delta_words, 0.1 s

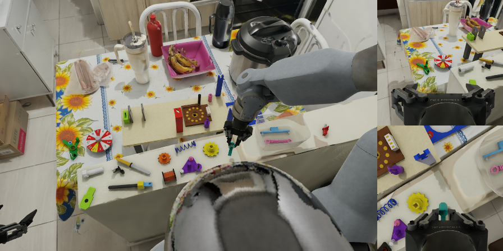R 155 792 412, -5 100 -6, 96 3 -28, 19. L -478 724 177, 11 61 79, 99 -2 -13, 102. Camera 1019, 0 85 53, 100 0 0

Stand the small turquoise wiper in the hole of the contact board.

R left 11 up 17 away 18 tipaway 1 cw 5 close 19
